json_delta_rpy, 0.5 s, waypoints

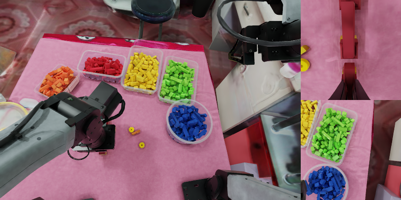R 280 -277 313, 48 -1 -88, -1 -100 0, 98. L 177 103 57, 0 0 -100, -9 -100 0, 9. Camera 66 12 560, 43 -15 -89, -14 -99 9

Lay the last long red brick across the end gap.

{"right": {"rotation": {"roll": 0.0, "pitch": -0.1, "yaw": 0.0}}, "left": {"position": {"x": -0.6, "y": 0.4, "z": -11.0}, "rotation": {"roll": 0.3, "pitch": 0.1, "yaw": -0.2}, "grip": 0.03}}
